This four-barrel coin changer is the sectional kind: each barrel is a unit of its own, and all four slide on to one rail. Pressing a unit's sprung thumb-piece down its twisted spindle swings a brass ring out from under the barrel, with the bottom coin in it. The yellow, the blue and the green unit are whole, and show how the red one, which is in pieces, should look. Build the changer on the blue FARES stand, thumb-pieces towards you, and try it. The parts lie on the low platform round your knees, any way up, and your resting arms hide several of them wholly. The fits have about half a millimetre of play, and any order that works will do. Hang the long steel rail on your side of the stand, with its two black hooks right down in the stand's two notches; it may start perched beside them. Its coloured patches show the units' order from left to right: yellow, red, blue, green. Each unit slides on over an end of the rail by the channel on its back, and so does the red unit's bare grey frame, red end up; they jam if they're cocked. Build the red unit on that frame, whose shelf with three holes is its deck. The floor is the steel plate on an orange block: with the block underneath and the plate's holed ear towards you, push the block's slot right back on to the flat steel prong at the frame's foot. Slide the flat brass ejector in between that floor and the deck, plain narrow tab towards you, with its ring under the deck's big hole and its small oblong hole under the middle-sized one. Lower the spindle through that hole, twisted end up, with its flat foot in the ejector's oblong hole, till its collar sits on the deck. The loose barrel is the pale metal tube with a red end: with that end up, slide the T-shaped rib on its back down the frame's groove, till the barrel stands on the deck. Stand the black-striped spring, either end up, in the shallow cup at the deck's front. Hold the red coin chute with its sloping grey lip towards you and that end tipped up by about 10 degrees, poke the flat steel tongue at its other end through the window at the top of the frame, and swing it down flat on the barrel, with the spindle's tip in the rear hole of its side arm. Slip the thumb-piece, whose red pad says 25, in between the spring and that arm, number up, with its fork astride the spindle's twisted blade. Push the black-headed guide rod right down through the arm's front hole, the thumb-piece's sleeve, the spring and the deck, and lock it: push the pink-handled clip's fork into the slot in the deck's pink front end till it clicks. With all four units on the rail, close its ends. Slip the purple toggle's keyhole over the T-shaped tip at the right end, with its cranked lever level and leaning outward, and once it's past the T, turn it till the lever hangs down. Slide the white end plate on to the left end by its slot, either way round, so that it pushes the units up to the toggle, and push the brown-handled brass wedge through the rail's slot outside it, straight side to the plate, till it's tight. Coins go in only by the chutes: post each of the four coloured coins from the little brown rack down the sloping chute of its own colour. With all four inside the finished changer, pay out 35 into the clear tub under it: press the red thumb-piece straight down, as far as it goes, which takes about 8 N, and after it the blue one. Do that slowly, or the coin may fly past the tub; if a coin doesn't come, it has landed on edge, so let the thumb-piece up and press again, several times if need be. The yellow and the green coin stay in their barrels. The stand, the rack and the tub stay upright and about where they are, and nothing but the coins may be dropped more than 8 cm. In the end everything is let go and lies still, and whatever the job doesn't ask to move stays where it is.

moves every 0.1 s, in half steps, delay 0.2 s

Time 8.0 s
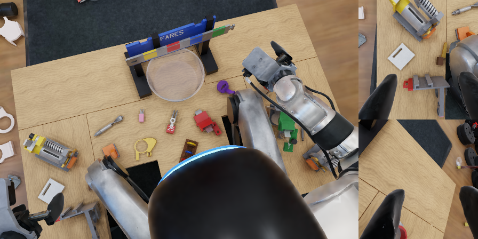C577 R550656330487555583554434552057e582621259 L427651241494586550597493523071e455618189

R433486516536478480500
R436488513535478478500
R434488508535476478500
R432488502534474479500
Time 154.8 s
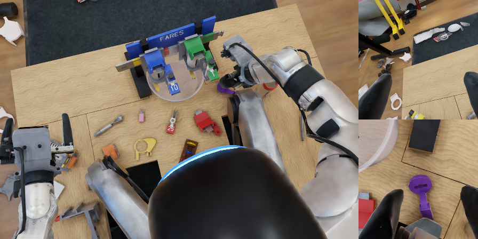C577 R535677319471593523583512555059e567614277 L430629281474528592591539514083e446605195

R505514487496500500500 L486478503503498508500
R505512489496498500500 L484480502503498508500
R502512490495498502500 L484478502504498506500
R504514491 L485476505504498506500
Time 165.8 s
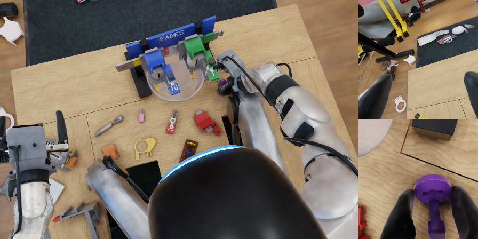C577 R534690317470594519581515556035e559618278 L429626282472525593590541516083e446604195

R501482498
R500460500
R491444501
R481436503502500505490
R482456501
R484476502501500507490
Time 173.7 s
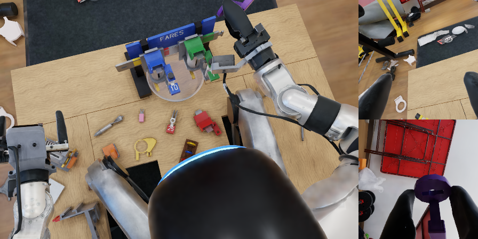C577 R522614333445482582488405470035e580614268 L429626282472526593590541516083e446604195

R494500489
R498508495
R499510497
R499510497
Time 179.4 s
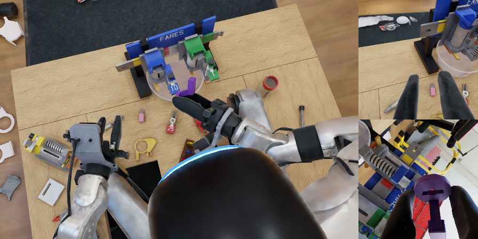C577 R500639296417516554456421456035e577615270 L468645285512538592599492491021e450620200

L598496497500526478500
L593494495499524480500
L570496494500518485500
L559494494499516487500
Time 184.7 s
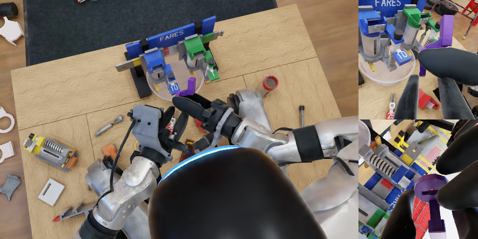C577 R500639296417516554456421456035e577615270 L500642290541534585590471467021e456631214

L500508511
L498504506
L497504503
L497502503
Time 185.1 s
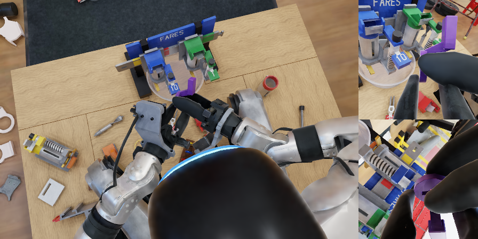C577 R500639296417516554456421456035e577615270 L501643292541534584590471468021e457631215

L497502503
L497502503
L497502503
L497500503
L497500503
hold
hold
L497500503
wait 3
L500500500500500500479
L500500500500500500479
L504498500500502500491
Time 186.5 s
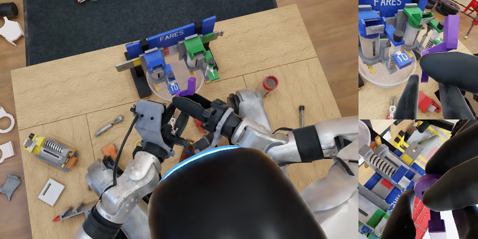C577 R500639296417516554456421456035e577615270 L500643292540535585591472469009e457631215

L507498499501504498494
L505498498501502498494
L505500498501502498494
L505498498
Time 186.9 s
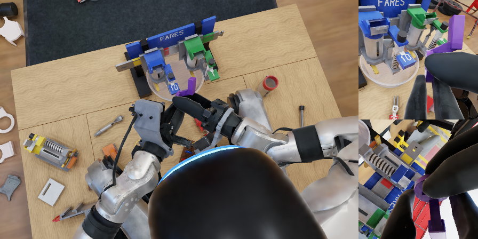C577 R500639296417516554456421456035e577615270 L499643292539535585591473469007e457631216

L505498498
L505500498
L505498498
L505498498
L505498498
L505500498
L505498498
L505498498
L505500498
L505500498
L505500498
L505498498
L505498498
L505498498
L505498498
L505498498
L505498498
L503498497
R500498500499500502516 L503498497
R499498502499502502516 L503498499
R499498502499502502513
R503498503 L490504503
R504498506 L490504503
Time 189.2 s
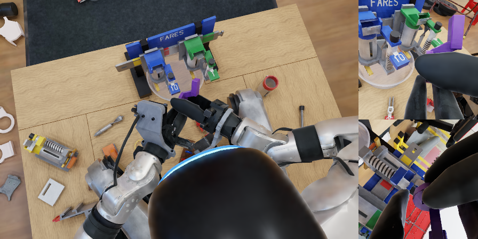C577 R499639296417516553457421457049e577615270 L501642292542534584590471466007e457631215

R502498505 L490504504
R502498505 L490504504
R517496496 L490504504
R526494489 L490504504
R529490486 L490504504
R517490490 L490504504
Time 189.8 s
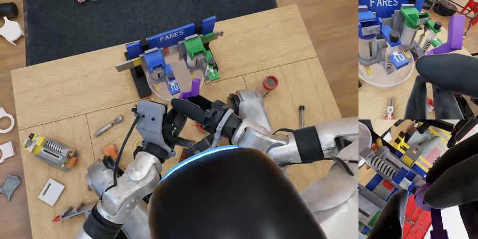C577 R502639294417517554456421457049e579614269 L501643292542534584590471466007e457631215

R515492491 L492502503
R515494491 L495502502
R516496492
R516496492
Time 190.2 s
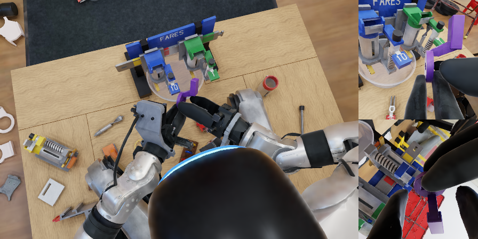C577 R505638293417516554456421457049e581613267 L501643292541534584590472468007e457631215

R516494492
R518494492
R513496495
R508498497
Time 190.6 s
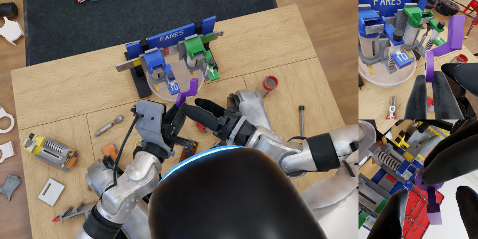C577 R507638291417516554456421457049e583612267 L501643292541534584590472468007e457631215

R504498500
R504498500
R504500500
R504500500
R504500500
R504500500
R504500500
R504500500
R504500500
R504500500
hold
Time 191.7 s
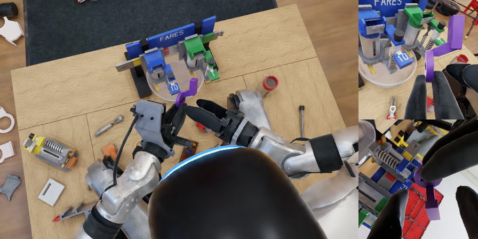C577 R507637291417516554457421457049e583612266 L500643292541534585590472468007e457631215

hold
hold
hold
hold
hold
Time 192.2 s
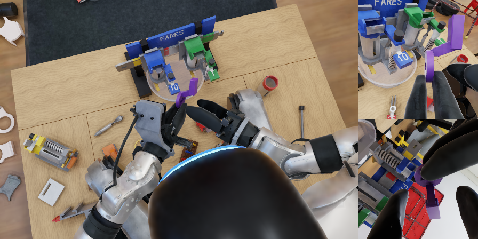C577 R508637291418516554457421457049e583611266 L500643292541534585590472468007e456630216

L490502503496514505494
L482506508492528510494
L467500506486538507494
L461494501482540501494
L458486487479536494494
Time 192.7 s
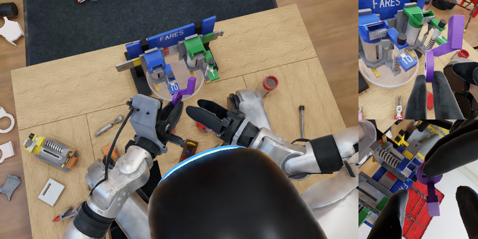C577 R508637291418516554457421457049e583611266 L497643293550539577587476456007e453626218

L462482476476534486494
L471482464472528478494
L479484461471524475494
L488482456471520471494
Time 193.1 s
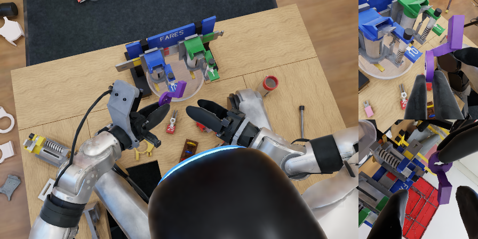C577 R508637291418516554457421457049e583611266 L490641289569545557573462443007e446617220

L488476456472518469494
L490468457474516468494
L489462459475514466494
L488454461478514463494
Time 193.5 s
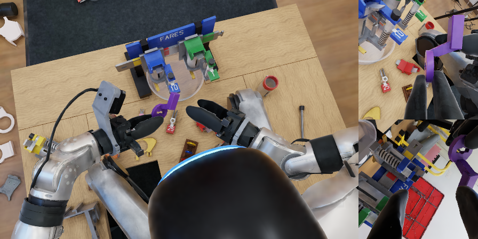C577 R508637291418516554457421457049e583611266 L488637281582541541558441444007e444612220

L485446463479512461494
L489460478487506473494
L493478491493502486494
L498488499
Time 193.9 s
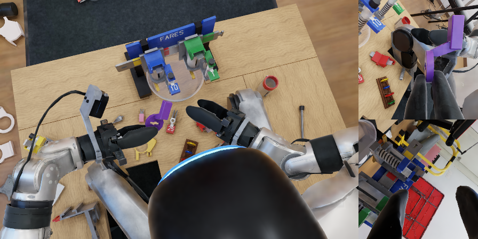C577 R508637291418516554457421457049e583611266 L486631275590530532543427447007e443610219

L495492502
L497492503
L497492503
L497492503
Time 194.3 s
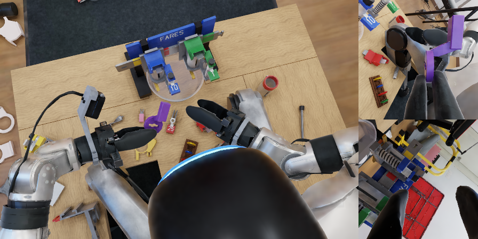C577 R508637291418516554457421457049e583611266 L487631275591529531541425448007e443609219

L497492503
L497492503
L497492503
L497492503
L497494503
L497496503
L497496503
L497496501
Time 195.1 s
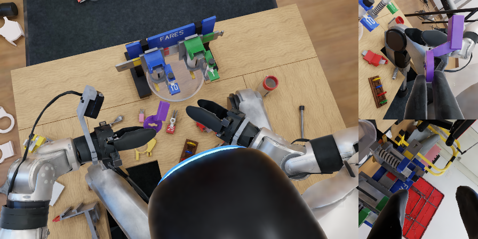C577 R508637291418516554457421457049e583611266 L486630275591528531541425448007e443609219

hold
hold
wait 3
R484498496508486501484
R470496490514472502484
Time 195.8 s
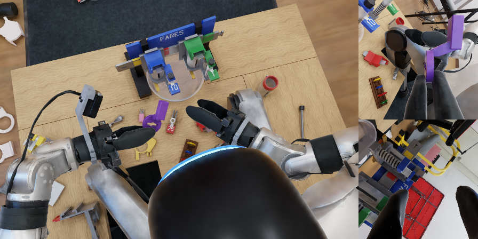C577 R507637291417515554457421456046e583611267 L486630275591528532541425448007e443609219

R462500487516462502491
R466504484514460503500
R469504485513460505500
R473504487511460505500
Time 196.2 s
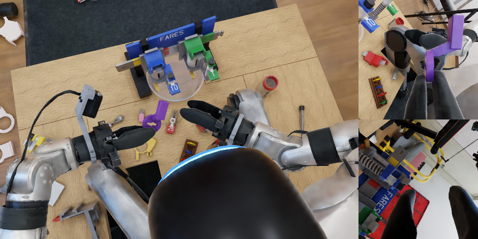C577 R501636288407507535472425440034e581610270 L486630275591528532541425448007e443609219

R477502486508460506500
R481498488504460506500
R486492492501460509500
R489486495498460510500
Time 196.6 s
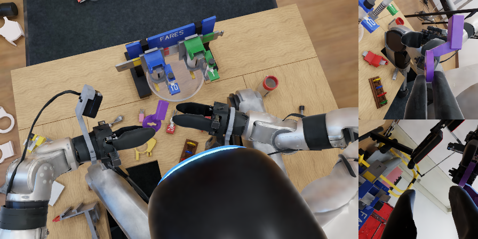C577 R497635285400501509493429430034e578609273 L486630275591528531541425448007e443609219

R496478500494462515500
R500468504491462516500
R506456511488466519500
R509446515486468523500
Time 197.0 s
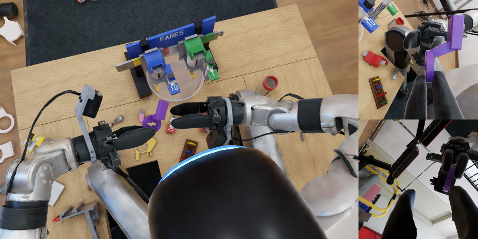C577 R497631283402493484516427433034e575607277 L486630275591528531541425448007e443609219

R514436519483470525500
R517428522480472527500
R513448521486484518500
R504470517493496512500
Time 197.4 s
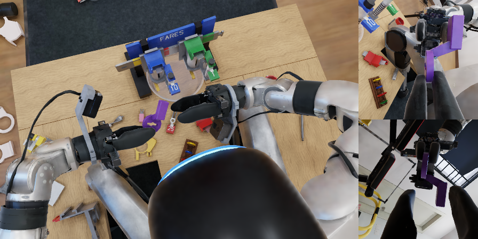C577 R499622284408479466538425446034e572605279 L486630275591528531541425448007e443609219

R499484513497502507500
R497486514500504506500
R497488514500504504500
R497488514
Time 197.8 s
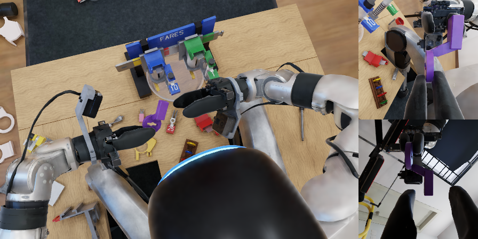C577 R500621284410476465541425448034e571604280 L486630275591528532541425448007e443609219

R497488514
R497488514
R497488514
R497488512
R495486511
R495486511
R495488511
R497488512
R497488514
R497488514
R497488512
R495486511
R495486511
